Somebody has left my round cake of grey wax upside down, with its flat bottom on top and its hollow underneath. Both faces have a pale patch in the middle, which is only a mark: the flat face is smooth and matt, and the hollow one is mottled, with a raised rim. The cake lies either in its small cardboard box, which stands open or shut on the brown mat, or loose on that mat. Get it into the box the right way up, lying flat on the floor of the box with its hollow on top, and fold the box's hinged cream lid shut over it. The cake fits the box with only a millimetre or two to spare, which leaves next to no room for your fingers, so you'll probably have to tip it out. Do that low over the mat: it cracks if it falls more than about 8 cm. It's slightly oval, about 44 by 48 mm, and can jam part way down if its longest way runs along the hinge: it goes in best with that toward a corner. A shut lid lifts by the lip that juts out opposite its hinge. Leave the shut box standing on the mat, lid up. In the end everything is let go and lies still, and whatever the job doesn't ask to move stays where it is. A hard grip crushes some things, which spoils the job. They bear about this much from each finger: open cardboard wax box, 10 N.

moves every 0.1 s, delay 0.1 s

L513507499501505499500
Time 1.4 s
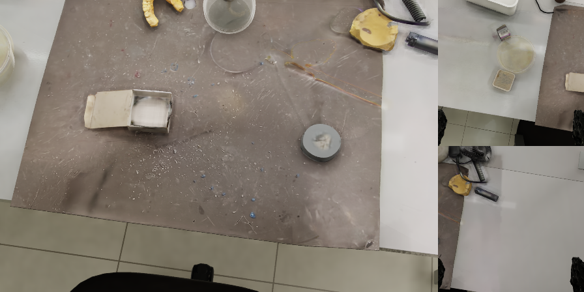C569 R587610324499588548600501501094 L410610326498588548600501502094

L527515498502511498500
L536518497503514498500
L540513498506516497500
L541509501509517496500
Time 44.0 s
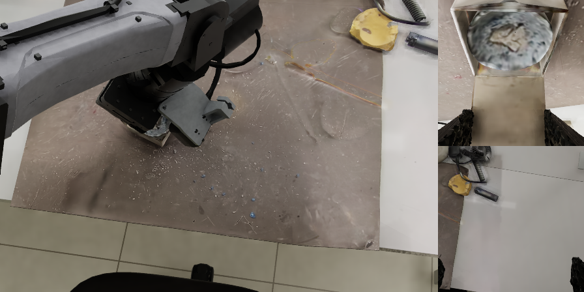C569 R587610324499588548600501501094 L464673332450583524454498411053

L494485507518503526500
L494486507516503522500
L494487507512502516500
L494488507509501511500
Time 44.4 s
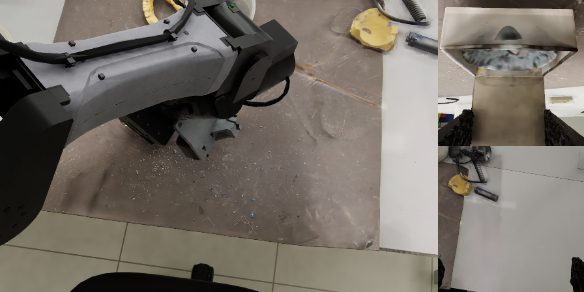C569 R587610324499588548600501501094 L464673332438571533452499412053

L496491507507501508500
L497494506506502507500
L498494506506502507500
L498494506506502507500
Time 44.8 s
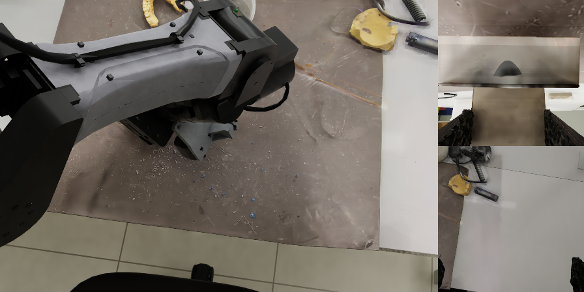C569 R587610324499588548600501501094 L464673332436569534453499412053

L498494506506502507500
L498493506505502507500
L499493505505502506500
L499493505505502506500
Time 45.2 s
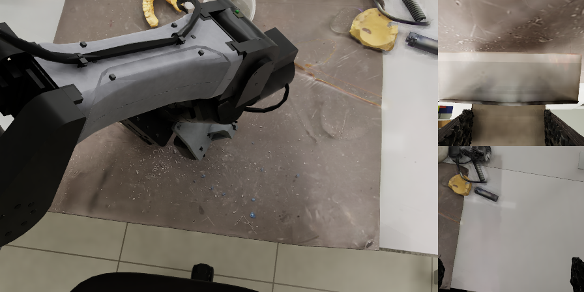C569 R587610324499588548600501501094 L463673332435568534453499412053

L499493505504502505500
L500492504504502504500
L500493503503502502500
L500495502
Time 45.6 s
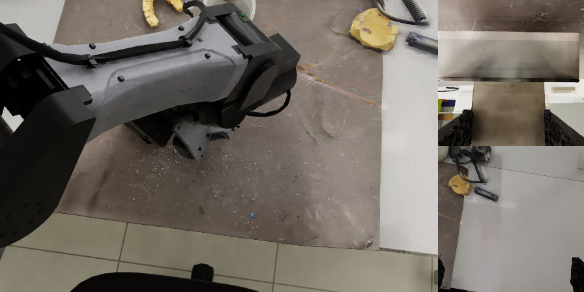C569 R587610324499588548600501501094 L463672333432564537451500413053

L500497501
L500498501
hold
hold
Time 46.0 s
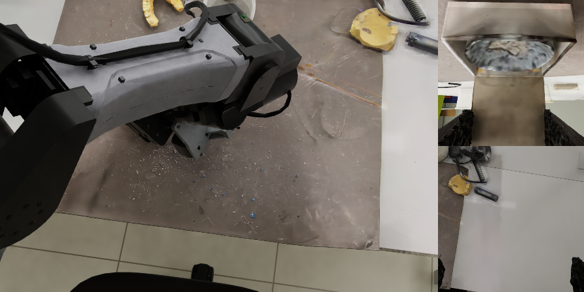C569 R587610324499588548600501501094 L463671334432563538451500413053

L500499500500500500519
L500499500500500500519
L500499500500500500510
hold
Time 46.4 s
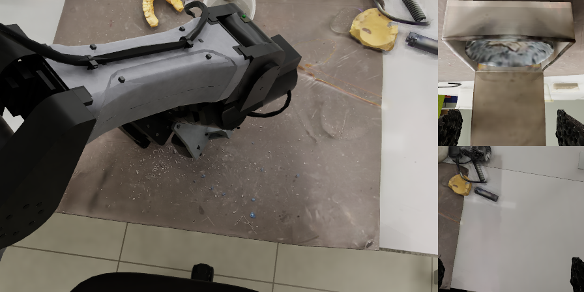C569 R587610324499588548600501501094 L463671334432562538451500413071

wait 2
L497498502495500492500
L493497504491500485500
L491496505488500478500
L490494507486500473500
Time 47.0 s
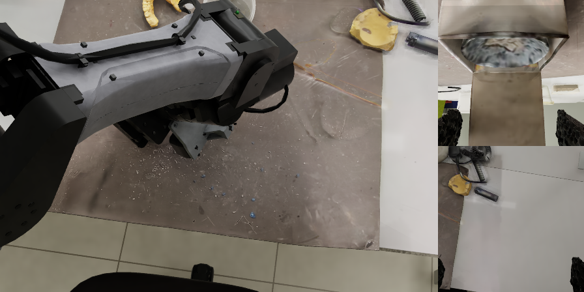C569 R587610324499588548600501501094 L461671334436569534451498413071

L494497508485501471500
L499501507485503471500
L501504506484504470500
L502503505484504470500
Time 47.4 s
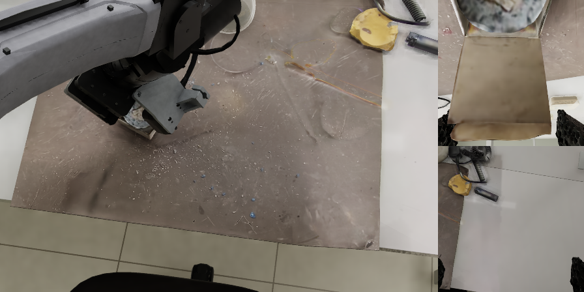C569 R587610324499588548600501501094 L455668336451584524454498411071

L504501505486504470500
L506499505489504472500
L511498503493505478495
L515498503498505483495
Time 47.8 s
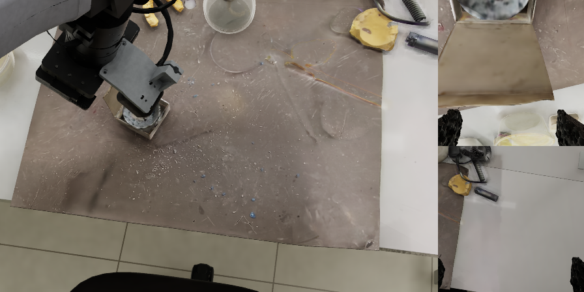C569 R587610324499588548600501501094 L451669337470595509454494411069

L516497503501504487495
L514496505502503489500
L513495505503502490500
L512495505503502490500
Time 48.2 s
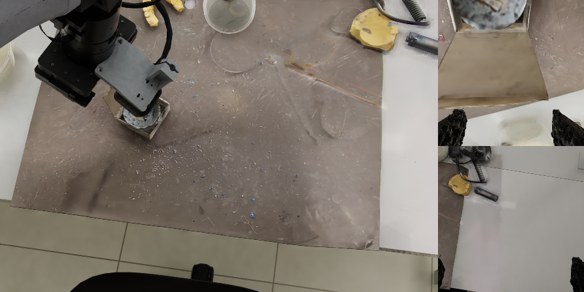C569 R587610324499588548600501501094 L453669337475596508452494413064

L509496505503501492500
L505498503502501495500
L504502500500500496495
L505504497498500497495
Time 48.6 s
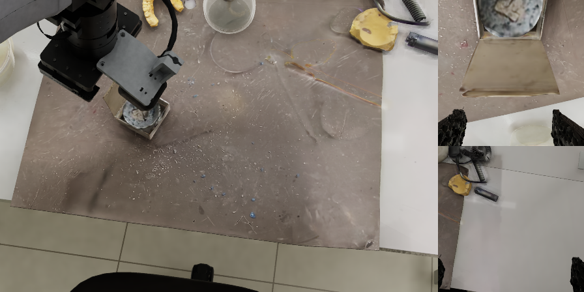C569 R587610324499588548600501501094 L456668338482598511450500413063

L514503491495499492495
L523502485492500488495
L530503481490500485495
L531503480490499485495
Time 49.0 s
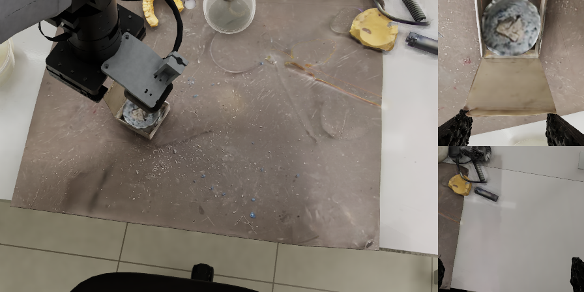C569 R587610324499588548600501501094 L459669336490599507450501413055

L526502483492499487495
L523505485493499490495
L520508486494499492495
L518509487495498494495
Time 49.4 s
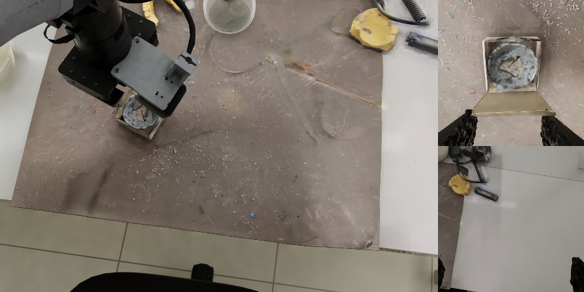C569 R587610324499588548600501501094 L466670332504600500449502414047

L516509489496498496495
L514508490496498497495
L512508492497498497495
L511506491497497498495
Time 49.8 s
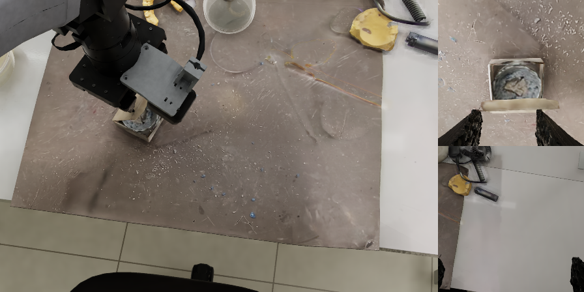C569 R587610324499588548600501501094 L469671331508600498449502414041

L511504491497497499500
L510502491497498500500
L508502493498498500500
L506502495498497501500
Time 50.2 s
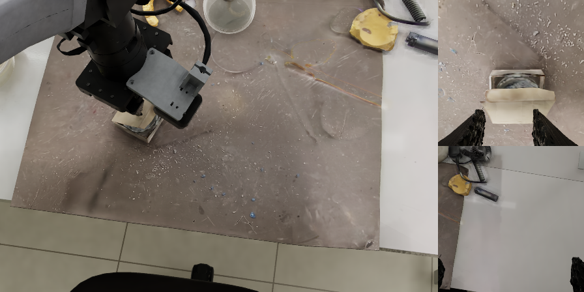C569 R587610324499588548600501501094 L471672329509600497449502414037

L505502496498497501500
L504502496498497501500
L504502496
L503502497
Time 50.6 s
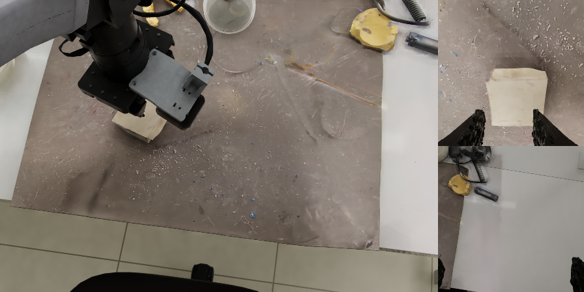C569 R587610324499588548600501501094 L472672329509600497450502414037

L502502498
L501502499
hold
hold
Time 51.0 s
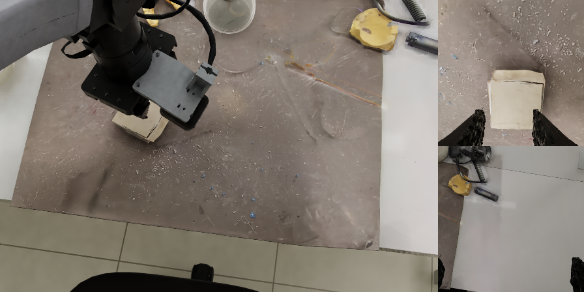C569 R587610324499588548600501501094 L473672328509600497451502413037

L500502499
L499503498
L498503498
L499502498
